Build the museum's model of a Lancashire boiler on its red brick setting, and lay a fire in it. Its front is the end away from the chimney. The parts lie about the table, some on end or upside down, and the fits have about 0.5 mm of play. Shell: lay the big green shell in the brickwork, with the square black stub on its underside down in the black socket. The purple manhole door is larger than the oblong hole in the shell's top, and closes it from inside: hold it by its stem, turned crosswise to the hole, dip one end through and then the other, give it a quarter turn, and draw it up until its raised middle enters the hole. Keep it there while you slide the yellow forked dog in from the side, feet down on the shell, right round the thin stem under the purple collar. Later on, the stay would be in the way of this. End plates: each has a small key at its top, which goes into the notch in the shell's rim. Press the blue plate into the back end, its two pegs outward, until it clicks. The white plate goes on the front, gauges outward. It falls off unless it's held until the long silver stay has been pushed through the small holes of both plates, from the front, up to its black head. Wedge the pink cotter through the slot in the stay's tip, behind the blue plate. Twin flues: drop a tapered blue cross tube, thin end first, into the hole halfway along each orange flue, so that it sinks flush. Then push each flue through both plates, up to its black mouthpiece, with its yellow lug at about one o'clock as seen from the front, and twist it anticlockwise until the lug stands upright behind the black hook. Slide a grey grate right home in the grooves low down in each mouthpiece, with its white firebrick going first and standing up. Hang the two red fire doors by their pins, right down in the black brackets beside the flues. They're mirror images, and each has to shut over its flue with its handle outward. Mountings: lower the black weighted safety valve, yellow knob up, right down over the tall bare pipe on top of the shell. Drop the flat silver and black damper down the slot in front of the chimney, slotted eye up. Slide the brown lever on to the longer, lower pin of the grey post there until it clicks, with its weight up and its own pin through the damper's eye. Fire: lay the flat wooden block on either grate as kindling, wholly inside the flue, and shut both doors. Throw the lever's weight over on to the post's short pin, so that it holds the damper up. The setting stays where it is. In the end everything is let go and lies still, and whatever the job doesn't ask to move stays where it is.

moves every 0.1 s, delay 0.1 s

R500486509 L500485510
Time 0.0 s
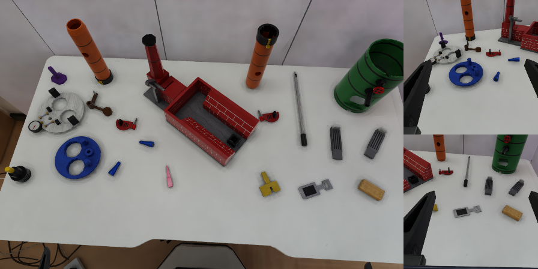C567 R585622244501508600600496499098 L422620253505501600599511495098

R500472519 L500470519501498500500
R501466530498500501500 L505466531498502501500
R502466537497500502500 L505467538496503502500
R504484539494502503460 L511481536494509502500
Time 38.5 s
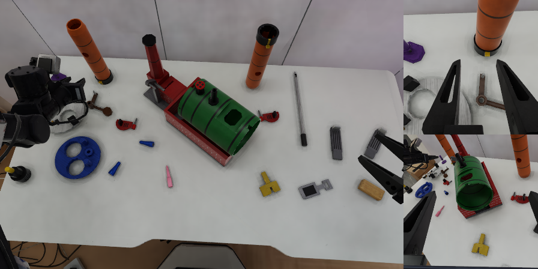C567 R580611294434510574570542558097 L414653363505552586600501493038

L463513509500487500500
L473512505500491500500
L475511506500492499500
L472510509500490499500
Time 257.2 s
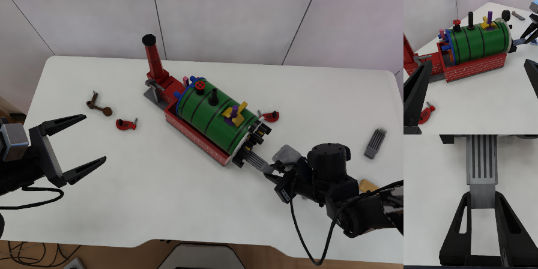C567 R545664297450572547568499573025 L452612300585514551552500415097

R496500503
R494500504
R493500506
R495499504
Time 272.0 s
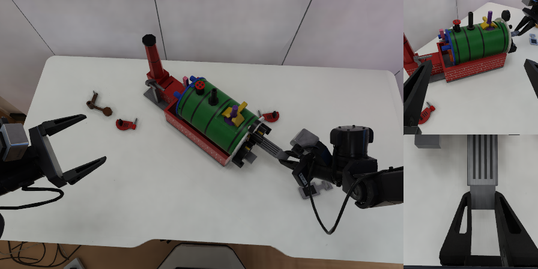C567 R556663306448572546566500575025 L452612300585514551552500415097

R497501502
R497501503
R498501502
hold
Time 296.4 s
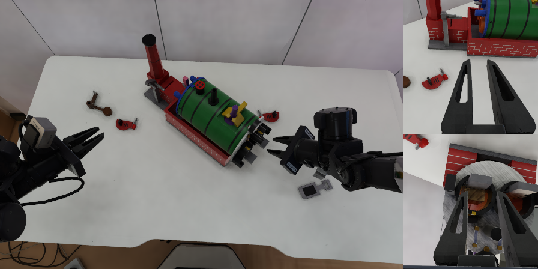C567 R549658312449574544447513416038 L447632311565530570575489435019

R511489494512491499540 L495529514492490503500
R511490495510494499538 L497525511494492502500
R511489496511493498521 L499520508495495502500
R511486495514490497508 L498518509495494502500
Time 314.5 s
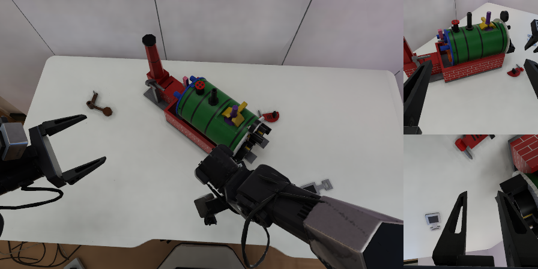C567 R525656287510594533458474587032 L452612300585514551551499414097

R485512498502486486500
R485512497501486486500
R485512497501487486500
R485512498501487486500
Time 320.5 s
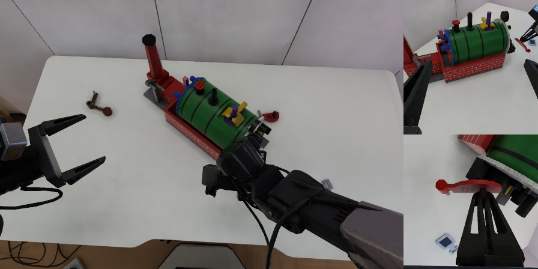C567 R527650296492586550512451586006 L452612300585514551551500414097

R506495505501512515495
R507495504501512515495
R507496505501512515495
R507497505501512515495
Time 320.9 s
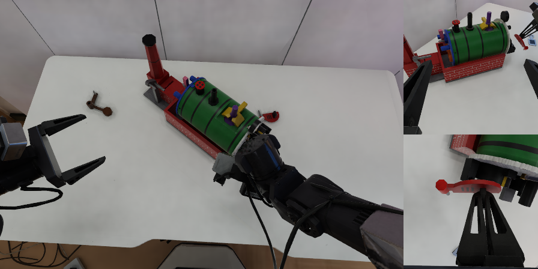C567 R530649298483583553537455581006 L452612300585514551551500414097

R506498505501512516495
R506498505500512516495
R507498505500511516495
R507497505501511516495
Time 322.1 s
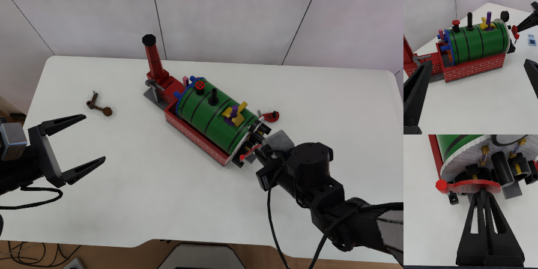C567 R537648304460562568585497553006 L452612300585514551551500414097

R500508500
R500508501500501502495
R500508500
R500506500
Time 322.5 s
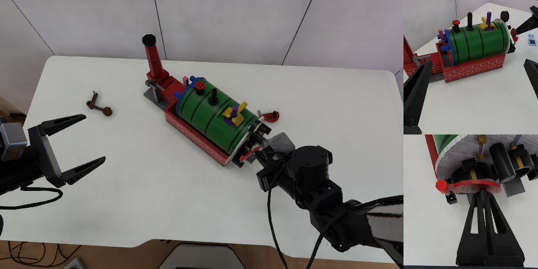C567 R537651304460561568586499551006 L452612300585514551551500414097

hold
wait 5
R501499500
R502499499
R502502498
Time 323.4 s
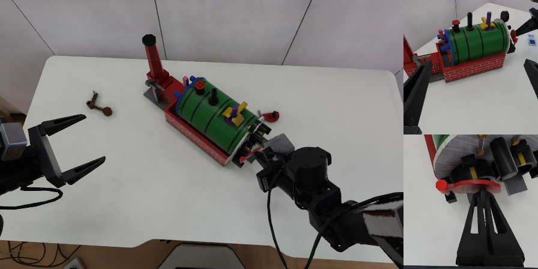C567 R537653304459561568586500551006 L452612300585514551551500414097

R501505498
R500506499500499500495
R500507500499497500495
R500506501499494499495
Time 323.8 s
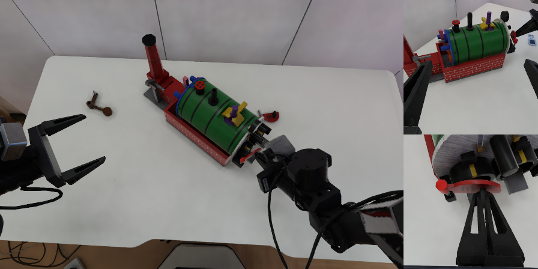C567 R537654304459561568586501552006 L452612300585514551551500414097

R499506502500492499495
R498506502499492499495
R498506503499491500495
R498506503499490500495
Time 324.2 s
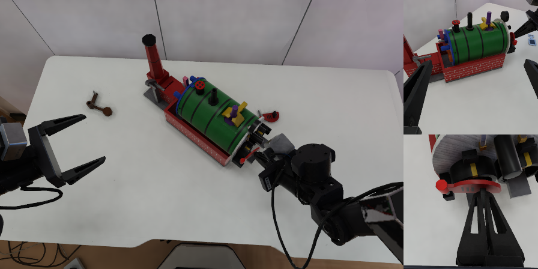C567 R537655305452561563580500560006 L452612300585514551551500414097

R498506503499491500495
R498506503500491499495
R498505502500490499495
R498506502499492500495
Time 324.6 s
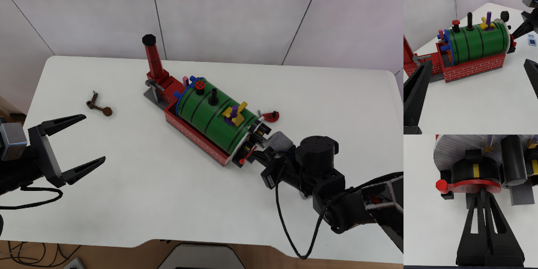C567 R536657306444561556571500570006 L452612300585514551551500414097

R498507502499493500495
R499505501500495499495
R499502500
hold
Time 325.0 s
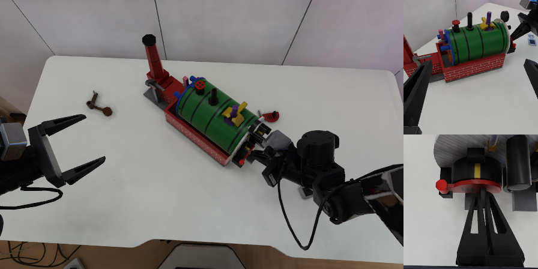C567 R536659307440561552565500576006 L452612300585514551551500414097

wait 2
R500501499500500500514
R500501500499500500512
R500501500499500500508
hold
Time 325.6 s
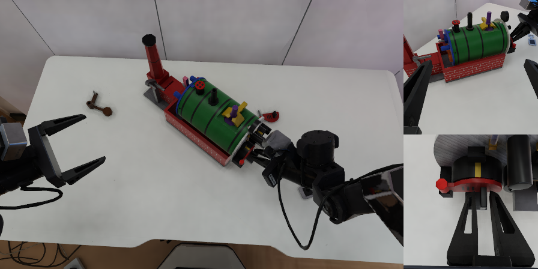C567 R536659307440561551565501576017 L452612300585514551551500414097

hold
hold
R507493494
R515485489
R519483496498504499507
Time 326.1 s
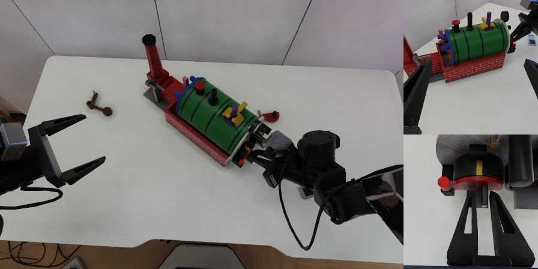C567 R536659306439561551565501576017 L452612300585514551551500414097

R518484507496508499507
R515488520494512498500
R514490528492515497500
R512493532492515497500
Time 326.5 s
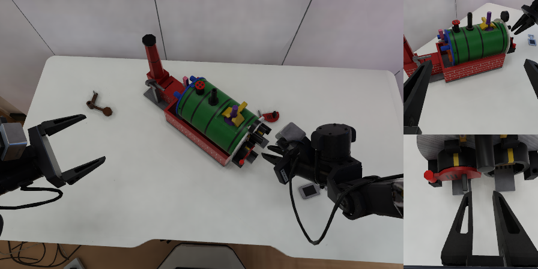C567 R543654307446566551571505570023 L452612300585514551551500414097

R512496533492514497500
R514504532491515496500
R516507533492516496500
R517513531492515496500
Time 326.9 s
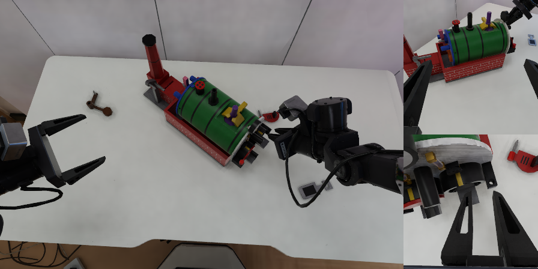C567 R549653320462576553586509550023 L452612300585514551551500414097

R518517530492515496500
R512513520495510498500
R511513518496508498500
R513514518495510497500
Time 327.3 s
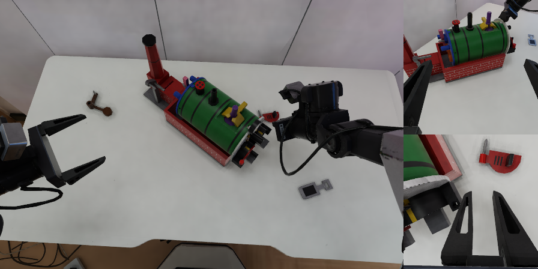C567 R554659329473582551593509535023 L452612300585514551551500414097

R513514520496510497500
R509511512497506498500
R505509509498504499500
R504510508499503499500
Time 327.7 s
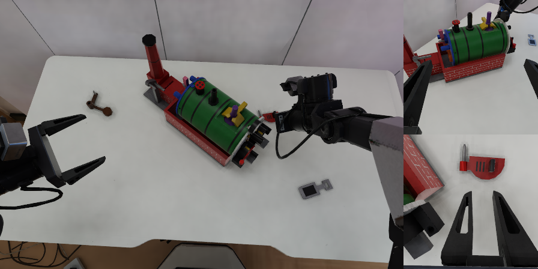C567 R558663335481585549597507525023 L452612300585514551551500414097

R503510508499503499500
R503509507
R503506506
R503506505499502500500
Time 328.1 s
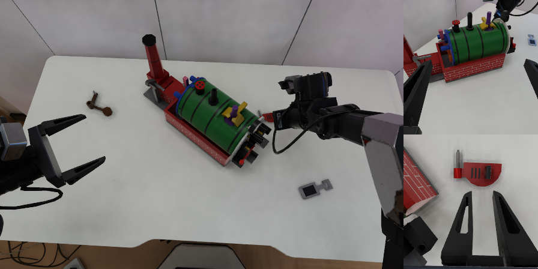C567 R559667338483586548597507522023 L452612300585514551551500414097

R503506505
R503506505499503499500
R503505504
R502502502
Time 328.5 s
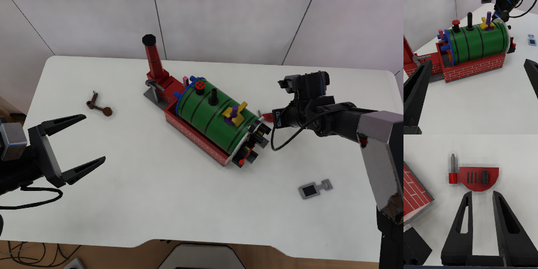C567 R559669339485586548598507520023 L452612300585514551551500414097

hold
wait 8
R499507504
R498514508
R497520509
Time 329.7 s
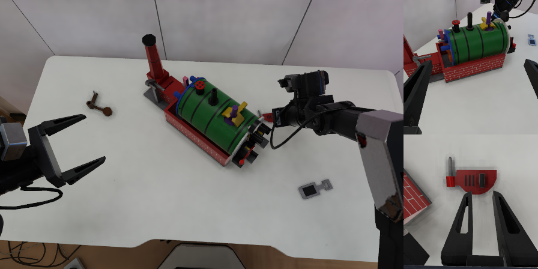C567 R560671341485587548598506518023 L452612300585514551551500414097

R496520509
R496515508
R495511507
R496506504
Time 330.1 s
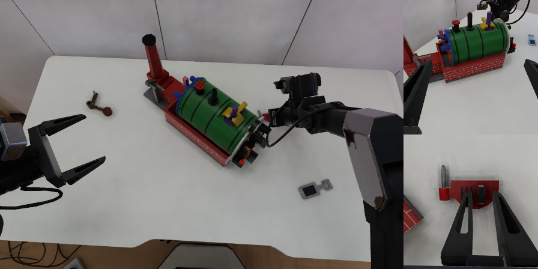C567 R559677343486587547598506518023 L452612300585514551551500414097

R497503502
R498500501501499500477
R498500501501499500477
R498500500500499500490
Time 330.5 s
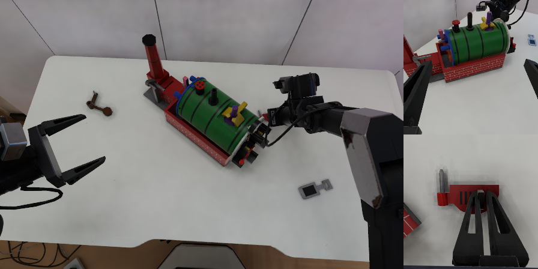C567 R559678345486587547598506518010 L452612300585514551551500414097

hold
hold
hold
R499489499500502503496
R499477497499505505496
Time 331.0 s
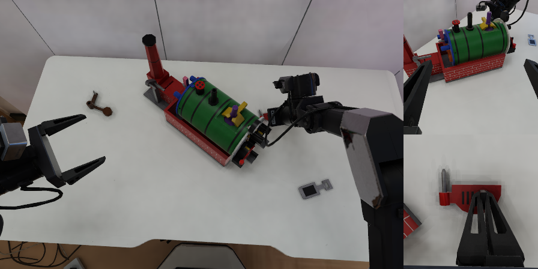C567 R559678345485587548598507517006 L452612300585514551551500414097

R500474495499509510496
R499476494499512513496
R501485491497513514495
R502489490496513514495
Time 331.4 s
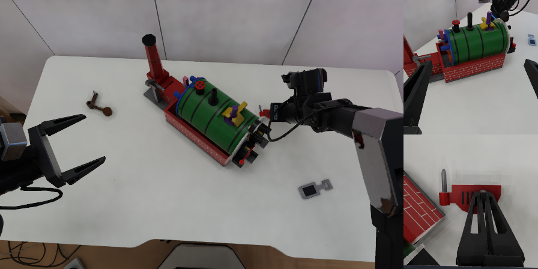C567 R557671343480585548598519507006 L452612300585514551551500414097

R502488491496513514495
R501487492496513514495
R500488492496513514495
R500489491496513514495
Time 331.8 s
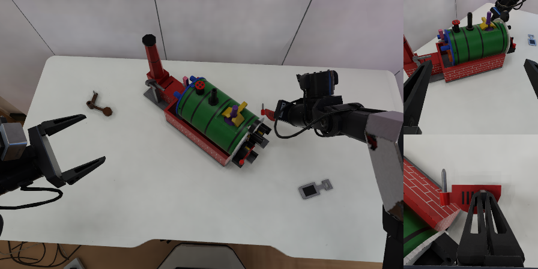C567 R557667339471583548591539487006 L452612300585514551551500414097

R500489490495512514495
R501489490494512514495
R501488491494512514495
R501489491494512514495
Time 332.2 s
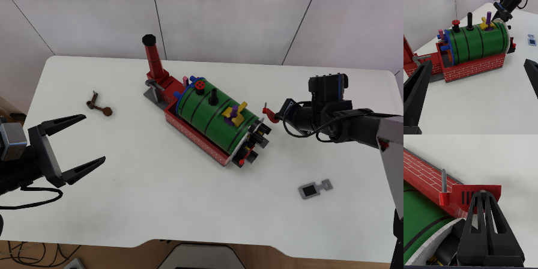C567 R556662335462579547575557465006 L452612300585514551551500414097

R500489491494512514495
R500489491493512514495
R500489491493511514495
R500490491493511514495
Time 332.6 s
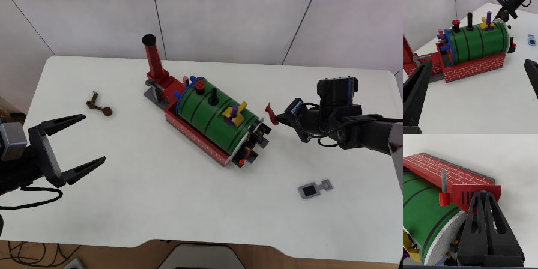C567 R555659332454575547554566448006 L452612300585514551551500414097

R500491491492511513495
R499491491491510513495
R498490491491510514495
R499490491491510514495
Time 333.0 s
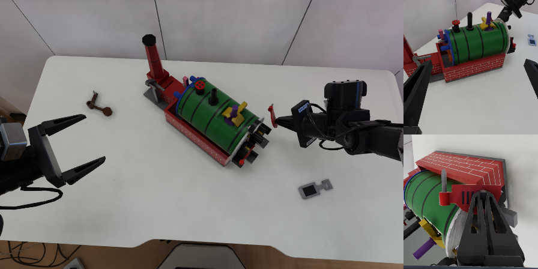C567 R553655328446571546531567433006 L452612300585514551551500414097

R499491491491510513495
R498492491490510513495
R497493491489509513495
R498493491489509513495
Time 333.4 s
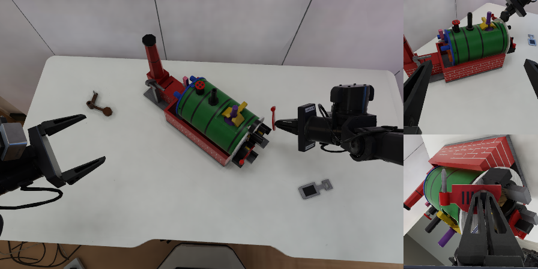C567 R552653325440566545510562422006 L452612300585514551551500414097

R498493491489509512495
R497493490489508512495
R496494491488508512495
R497495491487508512495
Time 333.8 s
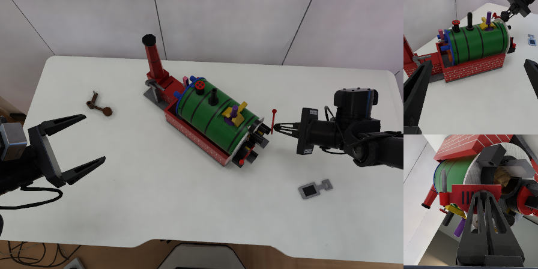C567 R550650321432561541487545412006 L452612300585514551551500414097

R496495491487507512495
R496494491487507512495
R496495491487507512495
R496496491487506511495
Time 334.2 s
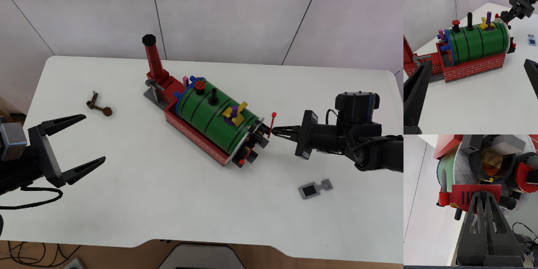C567 R547648318426556538470523407006 L452612300585514551551500414097

R497499492487506510495
R497501492487505509495
R499505495493503506495
R501507498498501502495
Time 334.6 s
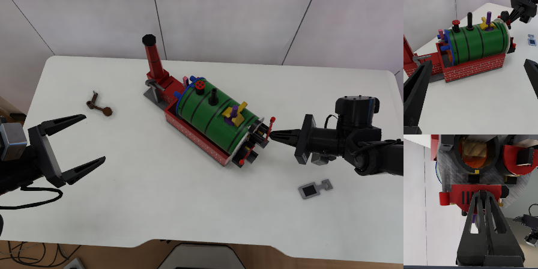C567 R546648315421551534462503408006 L452612300585514551551500414097

R501509498498501501495
R501508498
R501508499
R501506499
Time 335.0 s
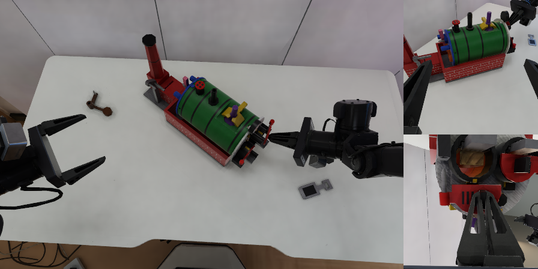C567 R546650315421550534461501408006 L452612300585514551551500414097

R501503499
hold
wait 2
R501502499499501501495
R501503499499502502495
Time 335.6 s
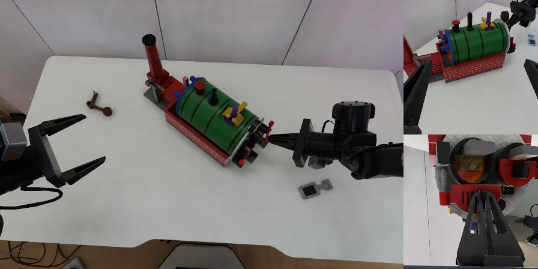C567 R546652314421550534461500408006 L452612300585514551551500414097

R501505498
R501507498
R499507499499501500495
R498507500500503500495
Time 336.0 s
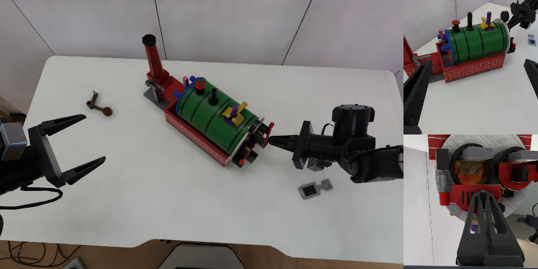C567 R546653314420549535459499409006 L452612300585514551551500414097

R497505500500505499495
R497506500500507499495
R497506500500508499495
R496505500500508499495
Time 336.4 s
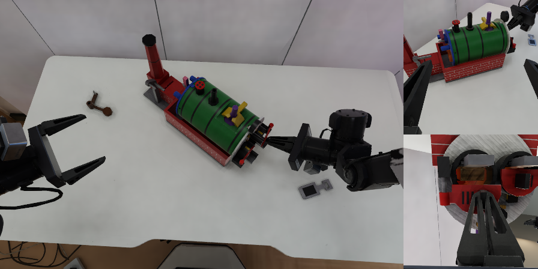C567 R545655315423549542452498412006 L452612300585514551551500414097

R497506500500509499495
R496506500500509499495
R496506500500509499495
R496506501500509499495
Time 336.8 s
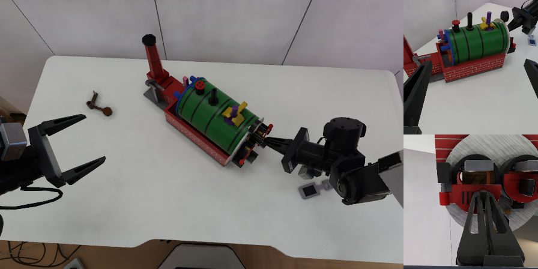C567 R544656315428549550442498418006 L452612300585514551551500414097

R496507500500508499495
R497508500500507499495
R498506500500503499495
R499503499
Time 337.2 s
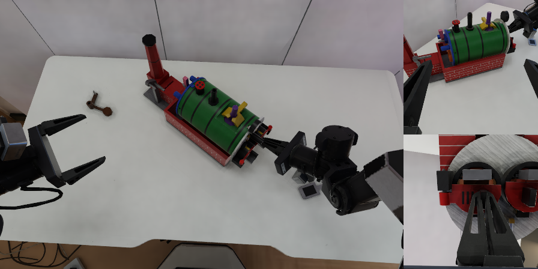C567 R543658316435549558433499426006 L452612300585514551551500414097

hold
hold
R499501500500500500514
R499501500500500500512
R500501500500500500508
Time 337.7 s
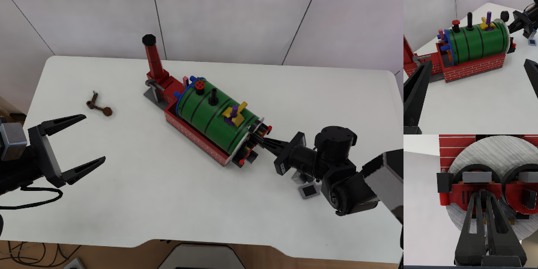C567 R543659316435549558432499426012 L452612300585514551551500414097

hold
hold
hold
R507494494501500499500 L488509499499495502471
R515488489502499499500 L476518497498490504471
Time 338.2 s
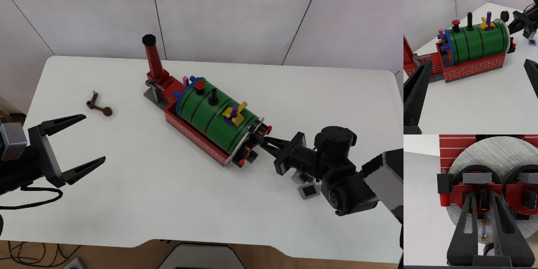C567 R543659315436549558432499426016 L451612300584514552552500415091

R513488491503499499500 L478517497498491503483
R512489495506498497540 L477517496497491503500
R510489494509495495540 L473520496497489504500
R510487494510495495540 L471522496496488503500
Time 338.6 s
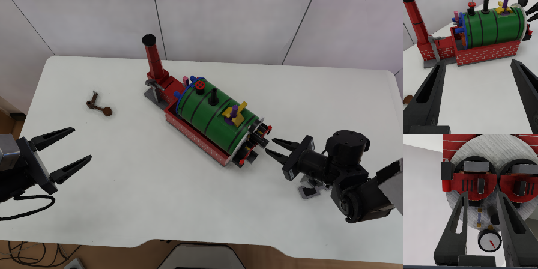C567 R547656311435549559436506424040 L442619299576520561562502422069

R510487496511495495540 L470522495496489503500
R509488496511494495535 L469524495495488504500
R509489497510495495519 L469525496495488503500
R508489497510495495505 L469524495495489503500
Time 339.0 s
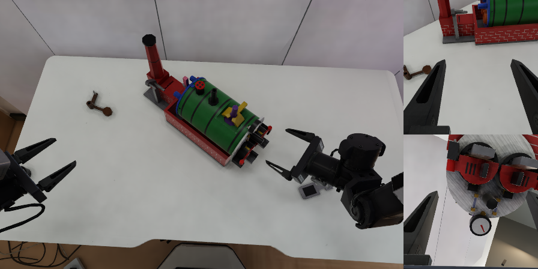C567 R550652310434546560443520421092 L432625298566526571572503431069

R508489496511495495500 L468525495494489503500
R508489497511495495500 L469524495494489503500
R508490497510495495500 L469524495494490503500
R508489497511496494500 L469525495494490502500
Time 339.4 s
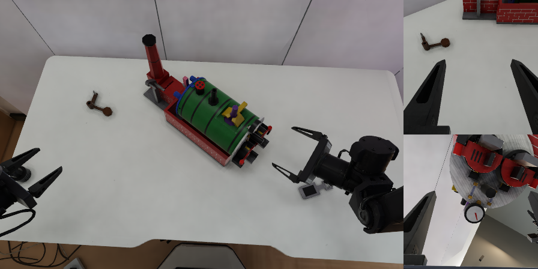C567 R553648308433542561452539421097 L418635297552534578582505443069

R508490497511496494500 L469524495494490502500
R507490497511496495500 L469524495494491502500
R508490497511496495500 L469523495494492501500
R507490496510496494500 L469523495494492501500
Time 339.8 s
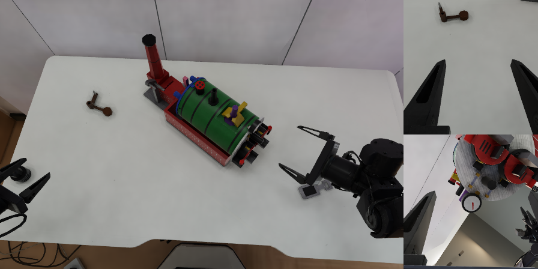C567 R555645306432539563462554425097 L406644295541542581588504453069

R508488496513495493500 L472521496494493501500
R509486496515494491500 L475519496495495501500
R511487496515495491500 L476518497496496501500
R510486496516495491500 L476518496495495500500
